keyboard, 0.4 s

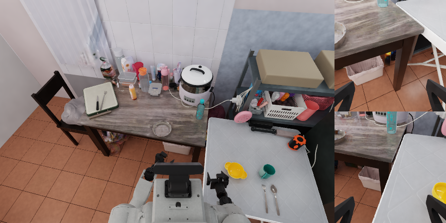R 284 1168 419, -6 31 95, 100 -1 6, 89. L -26 1210 555, 56 41 72, 79 -2 -61, 89. Camera 1324, -2 77 63, 100 3 0

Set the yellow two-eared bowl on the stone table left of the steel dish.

L> d35 r4 w4 e9 j1
